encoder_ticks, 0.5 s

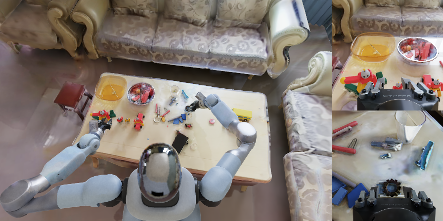R joints 14 51 -68 57 56 -26 -35, 667 -201 28, 32 42 -85, 81 -59 1, 53. L joints -15 8 65 -129 -96 16 -28, 471 347 218, 79 -7 -61, -9 -100 0, 38. Camera -114 -12 1373, 49 -1 -87, 0 -100 1
2210,2624,1279,2697,2687,1756,1651,53,1872,2136,2788,576,958,2224,1725,38

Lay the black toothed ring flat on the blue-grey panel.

2286,2485,1280,2845,2677,1702,1615,54,1872,2136,2788,576,958,2224,1725,39
